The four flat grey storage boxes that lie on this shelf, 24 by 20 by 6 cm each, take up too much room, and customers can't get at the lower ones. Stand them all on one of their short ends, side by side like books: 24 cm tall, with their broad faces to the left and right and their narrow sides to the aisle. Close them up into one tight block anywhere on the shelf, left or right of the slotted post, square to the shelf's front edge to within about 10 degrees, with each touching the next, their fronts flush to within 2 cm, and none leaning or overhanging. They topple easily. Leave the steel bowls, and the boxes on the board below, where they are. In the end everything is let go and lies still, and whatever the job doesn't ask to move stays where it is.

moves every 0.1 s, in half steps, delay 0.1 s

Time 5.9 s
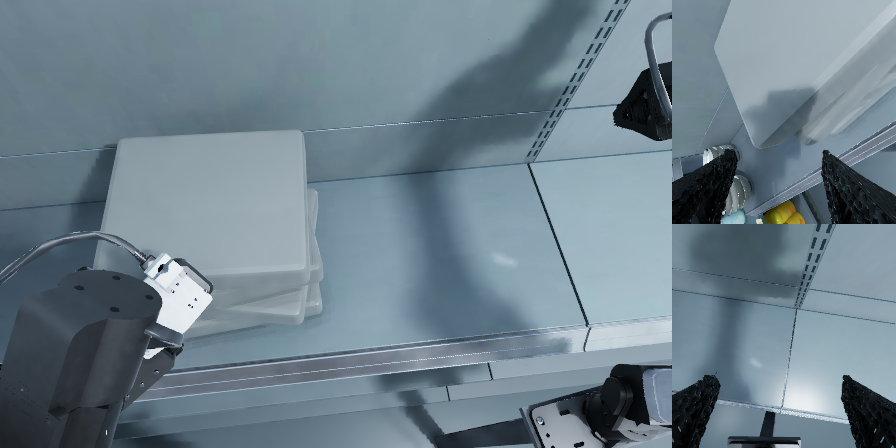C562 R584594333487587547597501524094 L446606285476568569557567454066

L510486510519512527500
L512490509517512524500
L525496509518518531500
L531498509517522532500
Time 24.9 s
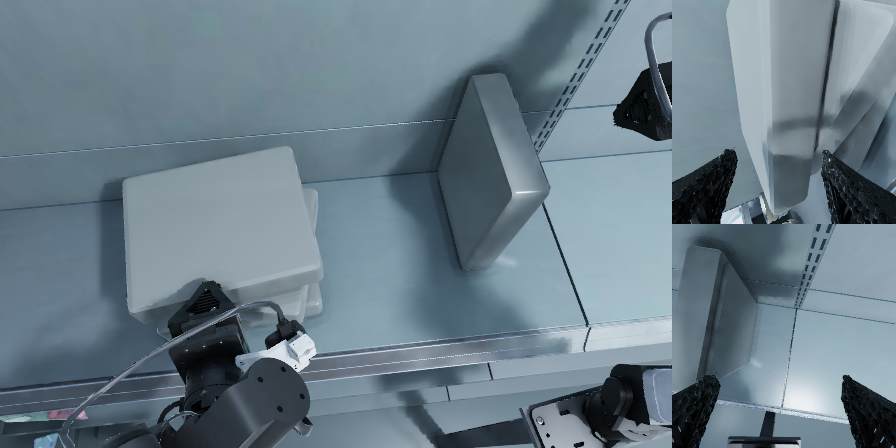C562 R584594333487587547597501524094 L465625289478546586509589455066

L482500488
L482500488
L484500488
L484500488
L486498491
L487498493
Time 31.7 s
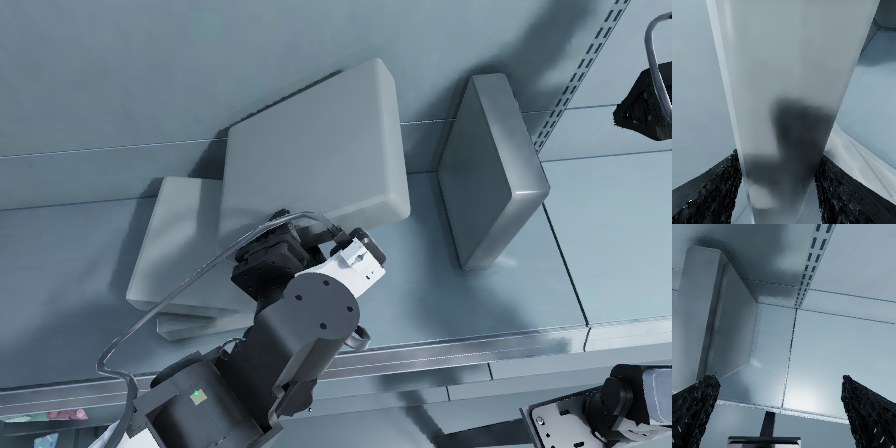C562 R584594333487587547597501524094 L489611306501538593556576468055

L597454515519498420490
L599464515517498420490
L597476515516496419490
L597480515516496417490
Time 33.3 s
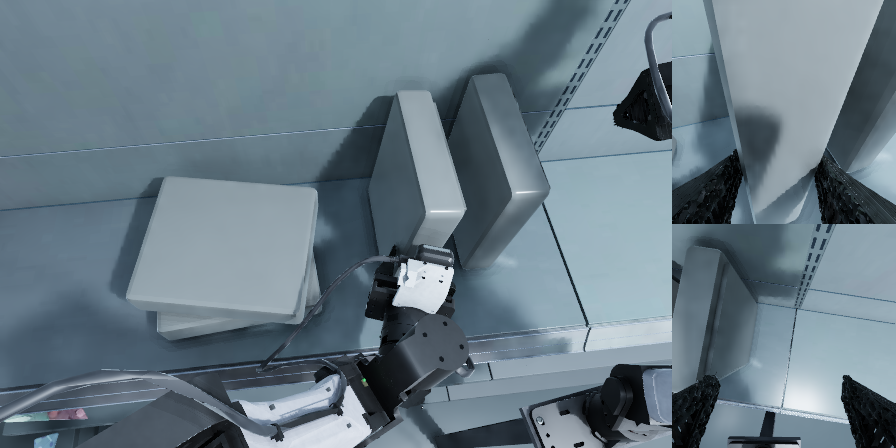C562 R584594333487587547597501524094 L526641312522526594597504477054

L576466519509500477490
L564478514507498485490
L557488512506498491490
L549494509505498495490
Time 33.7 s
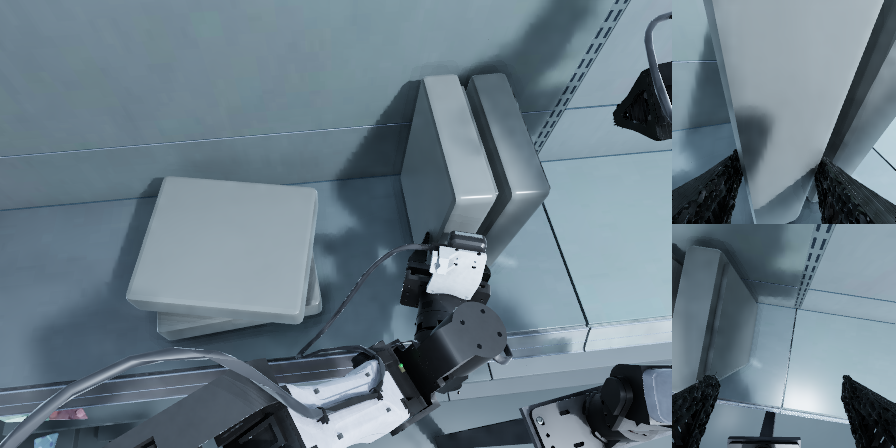C562 R584594333487587547597501524094 L537638315524521595597496476054

L545496508
L540500507
L540502507
L529504508
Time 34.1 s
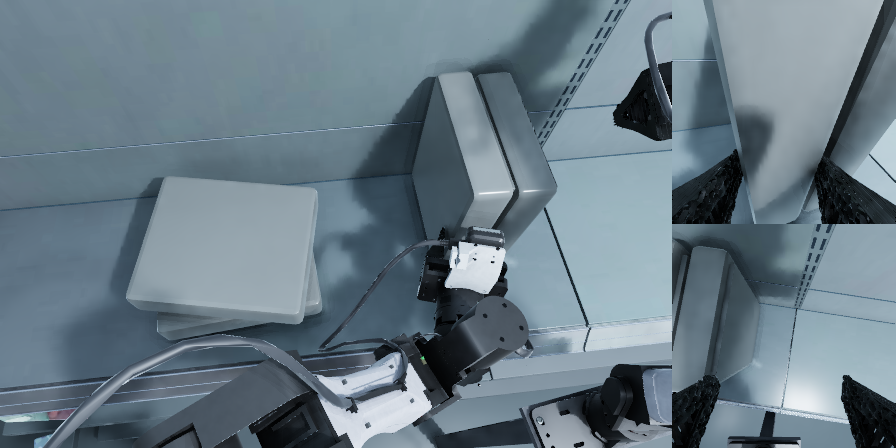C562 R584594333487587547597501524094 L542640318523520595597496478054

L521506509
L516504510
L514500511503502495490
L512500509504502493490
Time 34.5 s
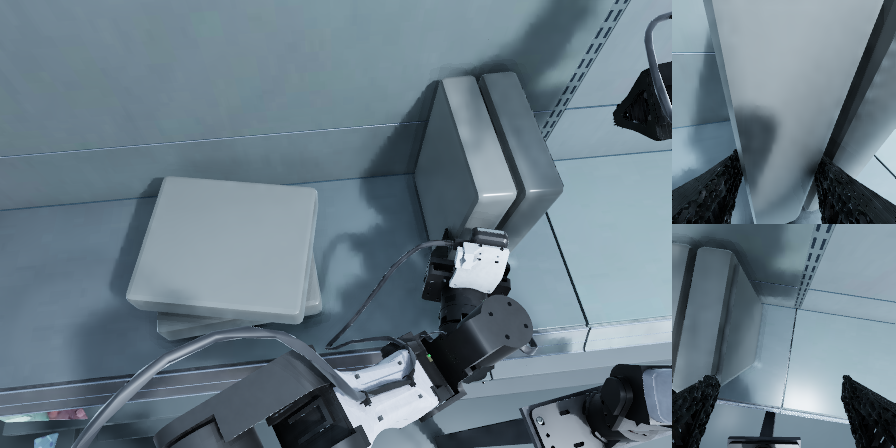C562 R584594333487587547597501524094 L544643319522521595597497478054

L511506506504502493490
L509512506503502495490
L509512506503504495490
L509510504
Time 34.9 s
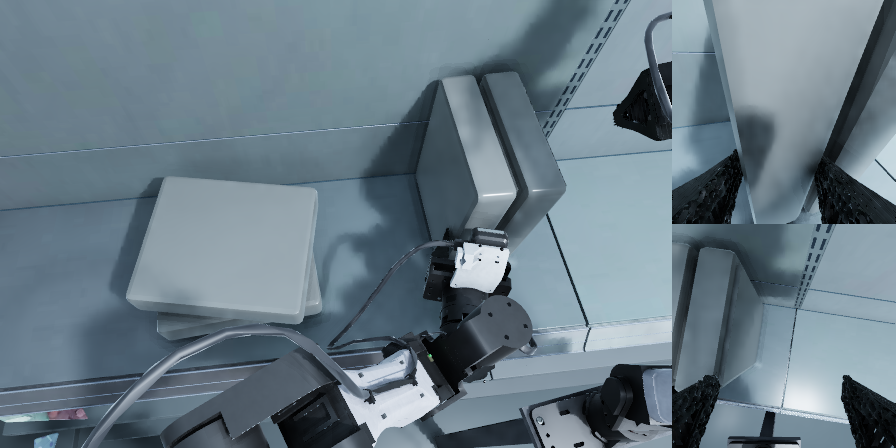C562 R584594333487587547597501524094 L544643319522519596597496478054

L507510504
L507510504
L507510504
L507510504
L507510504
L505510503
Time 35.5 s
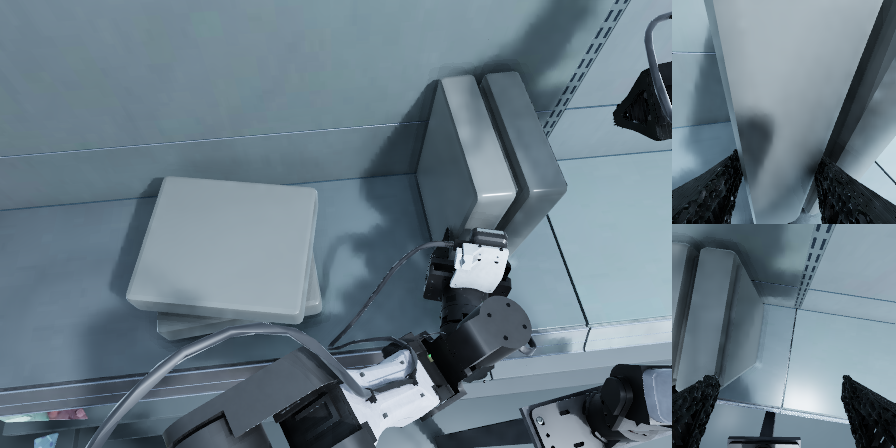C562 R584594333487587547597501524094 L544643319522519596597495478054

L505510503
L505510503
L505510503
L502504502500502500490
L500500500
L498500500500500500514
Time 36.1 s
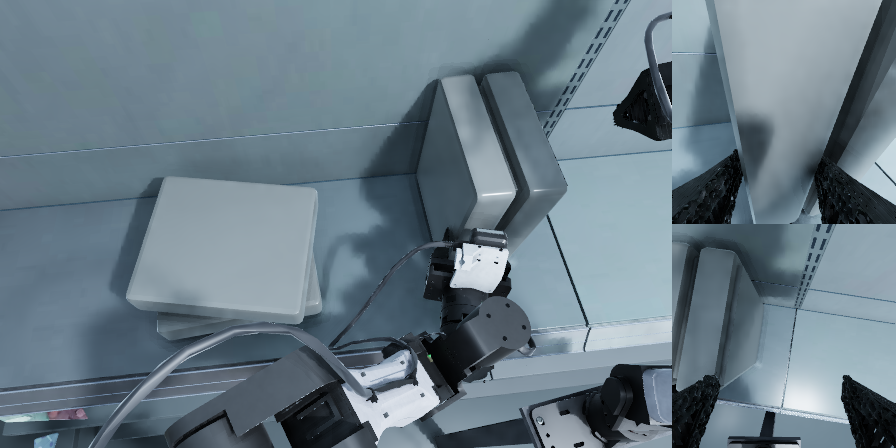C562 R584594333487587547597501524094 L544643319522518596597495478054

L496500499500500500511
L493494484500500500512
L488488469
L484476443500502502506
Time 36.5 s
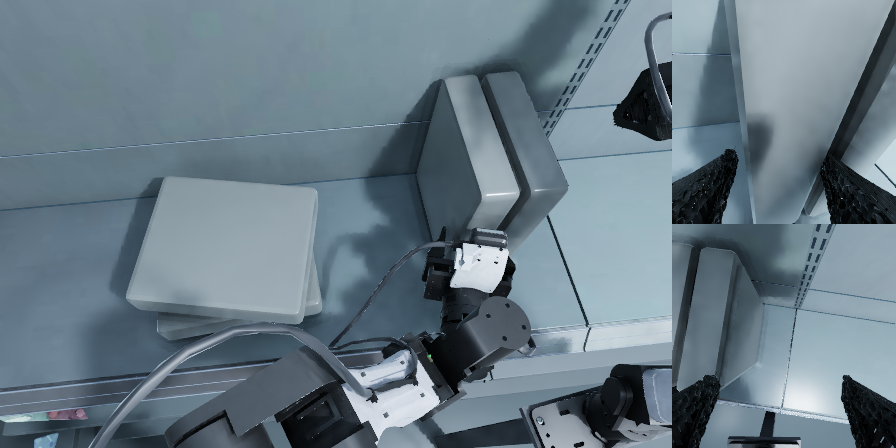C562 R584594333487587547597501524094 L544643319522518596597495478066

L480458422500500500505
L486438425
L469432428501498504500
L443448434498498518500
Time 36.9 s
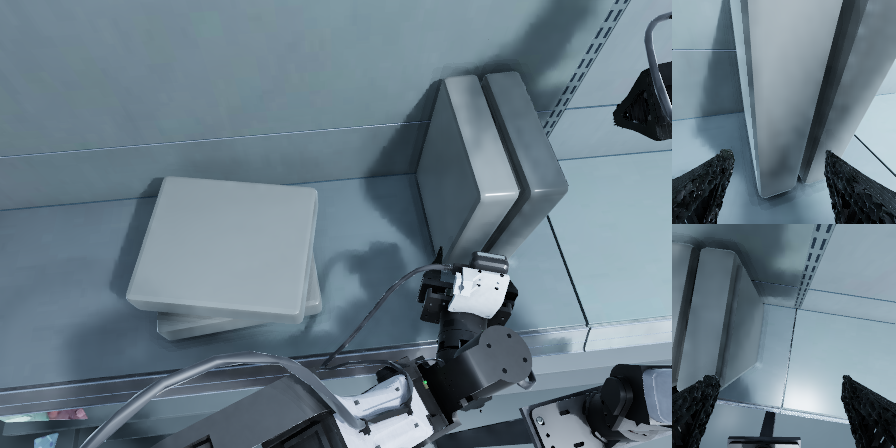C562 R584594333487587547597501524094 L543641310525519595597496476071

L426468437496498530500
L417478441495500540500
L412488442493502550500
L429496458495500544500
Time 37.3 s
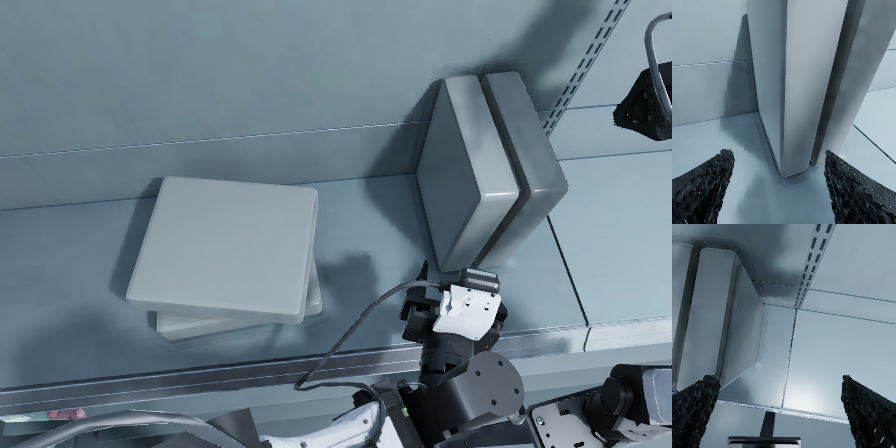C562 R584594333487587547597501524094 L534635302524522595597504475071

L427500461496502548500
L419508458494504554500
L427510461496504548500
L423504461495504550500
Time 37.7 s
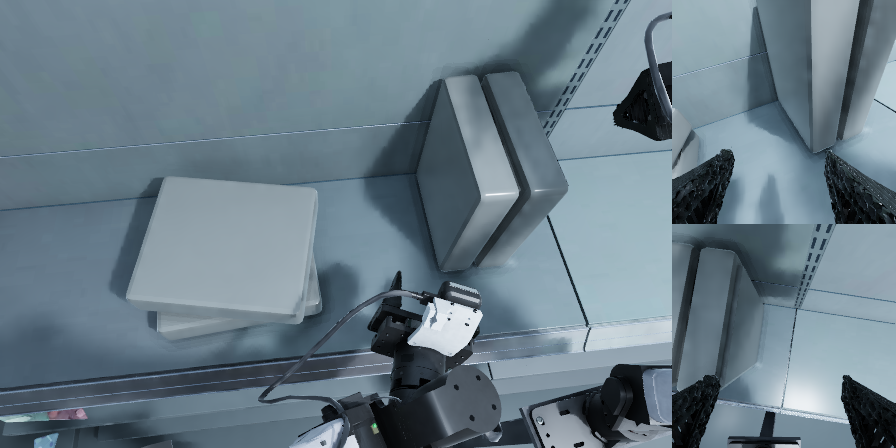C562 R584594333487587547597501524094 L525635298520529593594521473071

L418506462496504554500
L399512456495506562500
L393512456494506564500
L390514458494506566495
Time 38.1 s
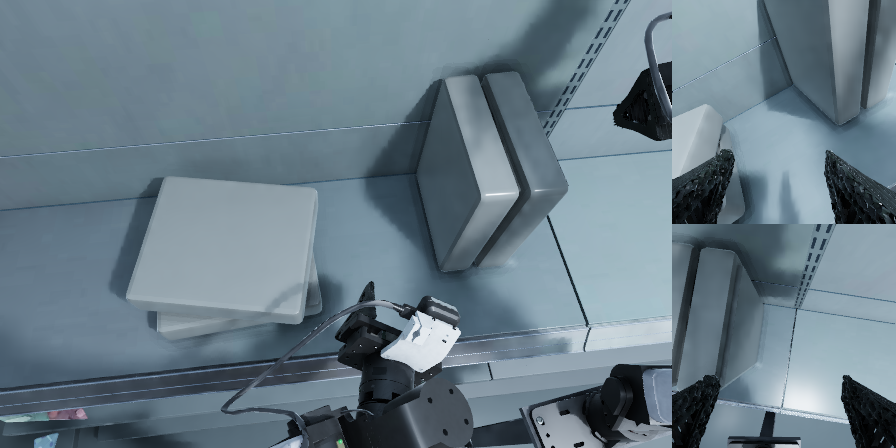C562 R584594333487587547597501524094 L515635293517535592587539469071

L388518459495506569495
L384522460495506571500
L379522463494506572500
L407516474496504556500
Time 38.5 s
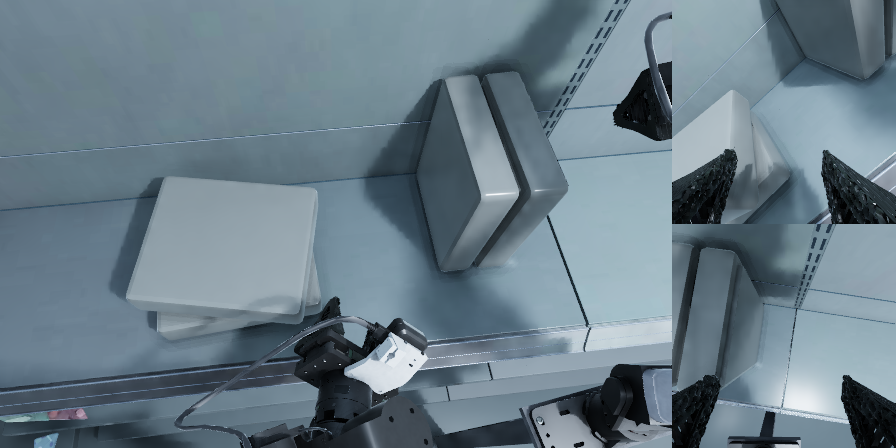C562 R584594333487587547597501524094 L502636288512541590573558464066

L407516476496502556500
L398520478497502561500
L377520481496500567500
L368516486497500569500
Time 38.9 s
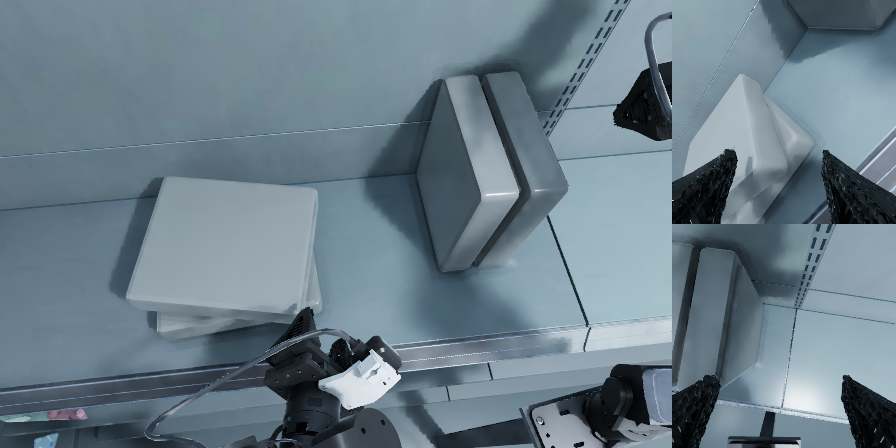C562 R584594333487587547597501524094 L492637285506545589557572460066

L373514493495498571500
L383514493495498569500
L405514494494500558500
L417512494495500552500
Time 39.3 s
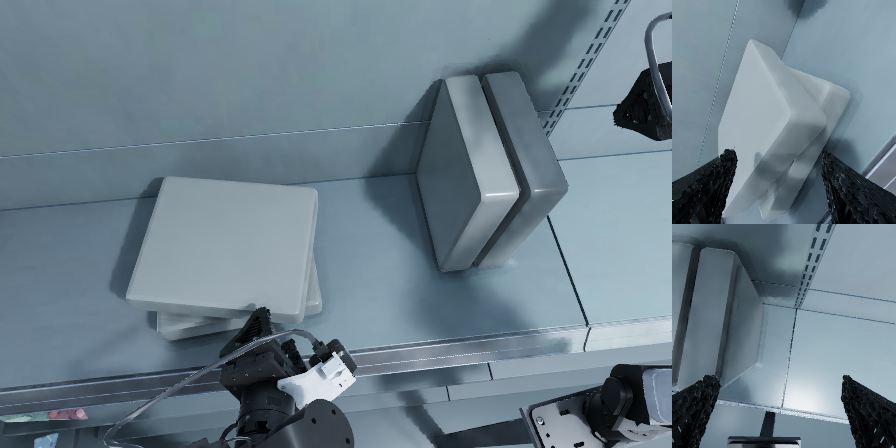C562 R584594333487587547597501524094 L478638286494546588538583459066

L428508494494500546500
L433508496495498542500
L440508493496498538500
L446510492495498534500
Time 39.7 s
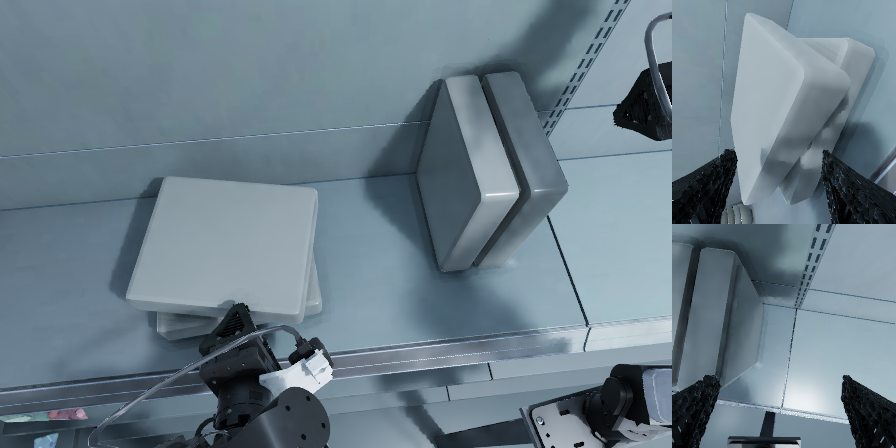C562 R584594333487587547597501524094 L471638287487546588525587458066

L450508493496498530500
L452506494496498528500
L454506494496498526500
L456506495497498524500
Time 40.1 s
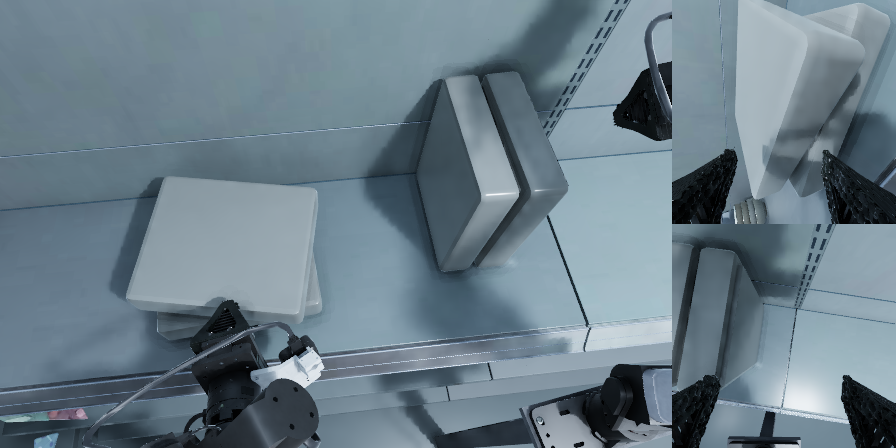C562 R584594333487587547597501524094 L467638288483546587517589457066

L462506494497498522500
L471504494499498516500
L477504491499500512500
L477504491500498510500
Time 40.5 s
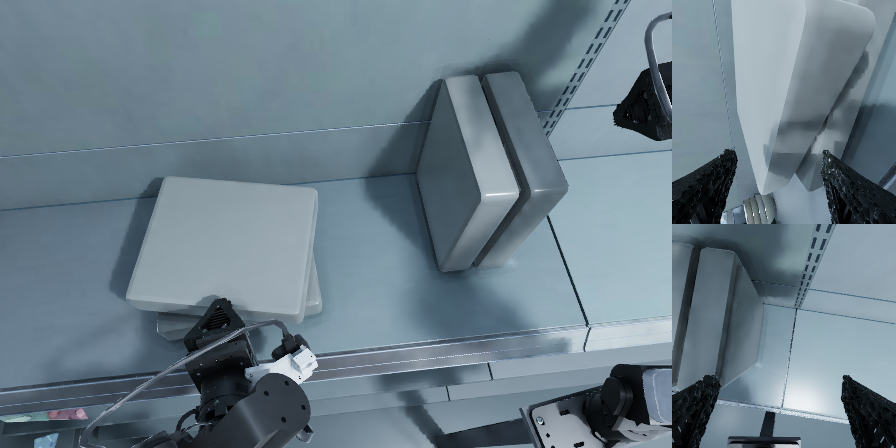C562 R584594333487587547597501524094 L465639288480546587511589456066

L479504491500498508500
L479504491501498506500
L479504491501498506500
L479504491501496506500
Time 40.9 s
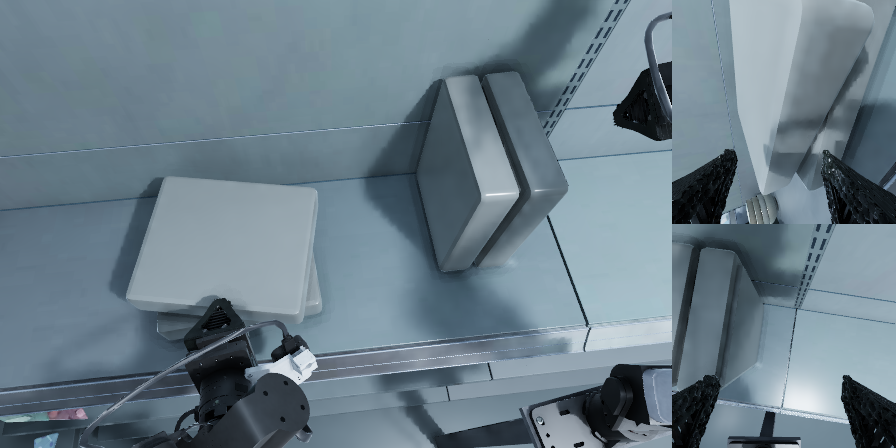C562 R584594333487587547597501524094 L465639288480546587510589455066

L481502492501498506500
L481502492
L481502504503496505500
L480502516505496505500
L480502524505498505500
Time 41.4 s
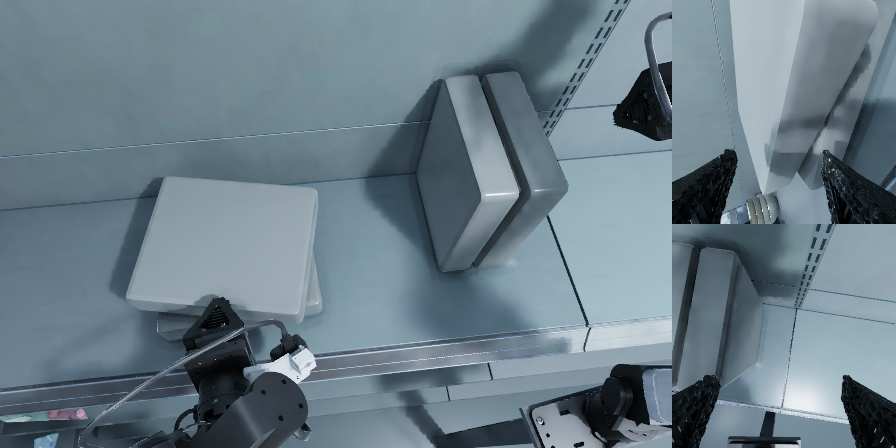C562 R584594333487587547597501524094 L464638289479545587510589456066

L486506528505500507500
L489506541507502508500
L490504553509504506500
L492514545509504506500
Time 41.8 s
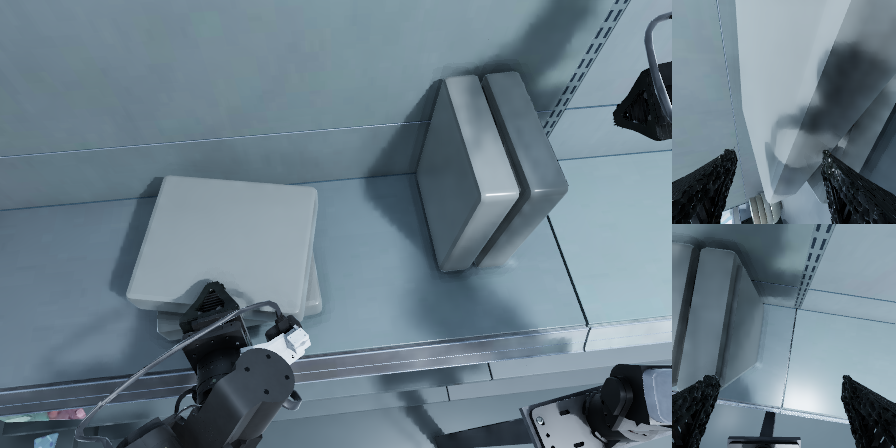C562 R584594333487587547597501524094 L462639295475542587510591459066

L499520531508506502500
L506526518508508502500
L501530513508506500500
L497534516506504501500
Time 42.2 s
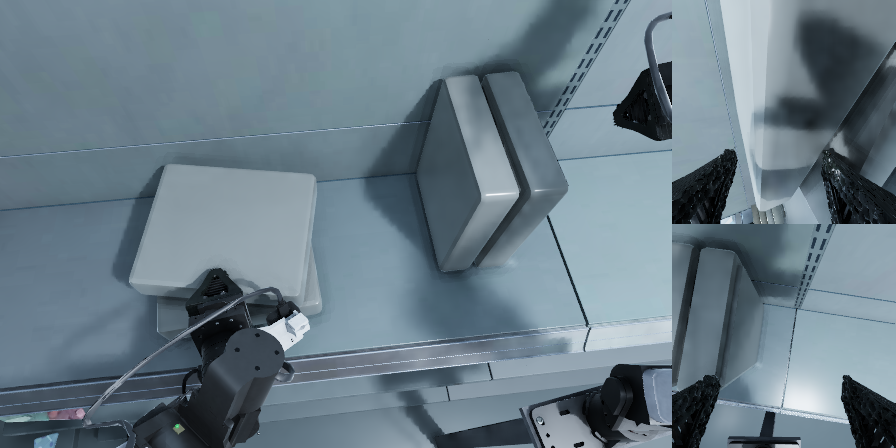C562 R584594333487587547597501524094 L461644300475540588507592460066

L492538519502504502500
L489538522497504505500
L487538522494506509500
L490538518490508510500
